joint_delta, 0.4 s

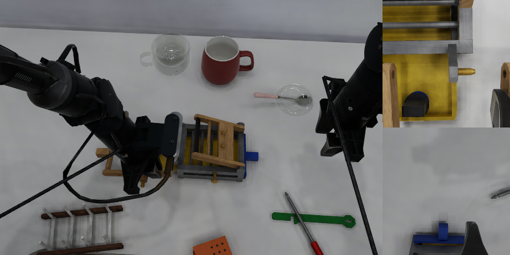R joints 7 114 -63 8 42 92, 336 -234 154, 0 10 -100, -100 -3 0, 39. L joints -27 128 -63 -42 25 100, 299 66 76, -2 -34 -94, -100 2 2, 7. Camera 8 -16 694, 54 3 -84, 5 -100 0

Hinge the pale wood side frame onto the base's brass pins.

R500500500500500500501 L504526489482486519493
